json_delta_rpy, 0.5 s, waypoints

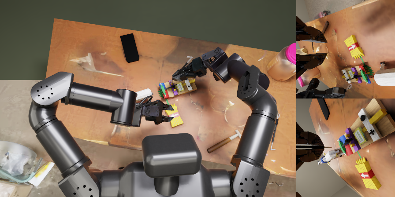R 521 -99 167, -14 80 -58, -95 5 29, 8. L 312 -59 222, 15 -59 -79, 97 -8 25, 28. Camera 13 58 1315, 32 -1 -95, -1 -100 1

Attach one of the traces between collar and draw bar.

{"right": {"position": {"x": 22.0, "y": 38.8, "z": -21.4}, "rotation": {"roll": -11.2, "pitch": -8.7, "yaw": 12.9}, "grip": 0.00}, "left": {"position": {"x": 0.2, "y": -0.1, "z": 0.1}, "grip": 0.29}}
